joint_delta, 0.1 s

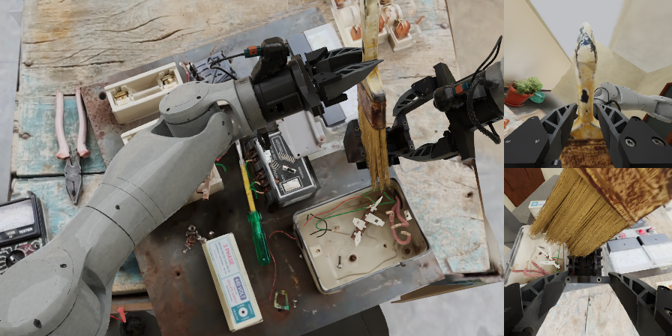R joints -140 2 117 -88 45 -10 65, 348 -353 120, 13 65 -75, 98 -18 1, 64. L joints 28 -89 -4 -52 -99 4 -47, 428 -295 260, -6 -98 21, -78 18 59, 28. Camera 149 -19 946, 27 -10 -96, -35 -94 0

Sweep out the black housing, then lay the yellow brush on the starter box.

R500500500500500500500459 L500509500491499502502472
